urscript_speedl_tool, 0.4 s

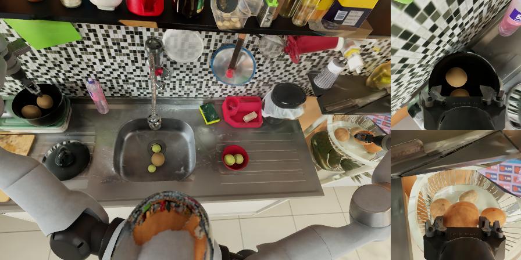R 874 825 476, 25 80 55, 96 -11 -27, 68. L -599 811 615, -8 98 20, 77 18 -61, 84. Camera 1113, 10 87 49, 99 -11 0

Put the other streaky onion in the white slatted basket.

speedl(in_tool([-0.002, 0.034, 0.018, -0.07, 0.02, 0.03]), a=5) # right
rq_move(184) # right
speedl(in_tool([0.000, 0.000, 0.000, 0.00, 0.00, 0.00]), a=5) # left
rq_move(43) # left
